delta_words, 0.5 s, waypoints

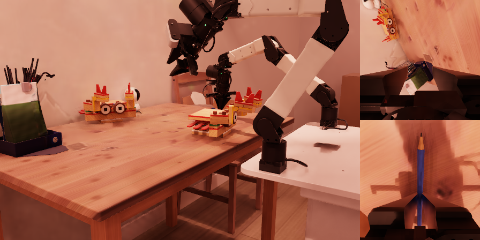R 199 309 1698, -7 99 14, -89 0 -46, 7. L -22 62 1018, -56 64 53, 19 72 -67, 45. Camera 334, 0 21 98, 100 0 0

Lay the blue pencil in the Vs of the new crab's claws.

R left 2 up 9 away 1 tipaway 1 tipleft 1 close 7 L right 0 tipaway 0 open 1
